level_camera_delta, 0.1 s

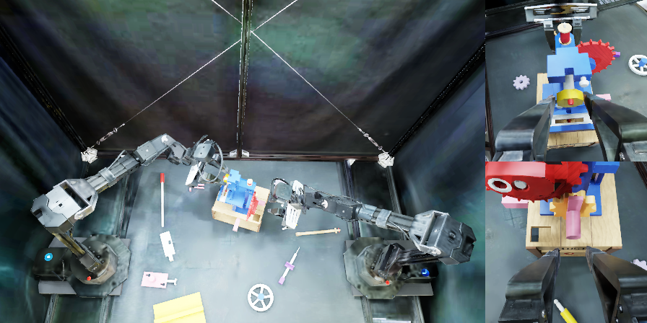R 130 1093 392, -70 69 21, 26 -3 97, 27. L -23 979 441, 82 50 -27, -32 0 -95, 30. Camera 1231, 3 89 45, 100 -3 0

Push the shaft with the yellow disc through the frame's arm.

R500500500500500500502 L495506504499499500512
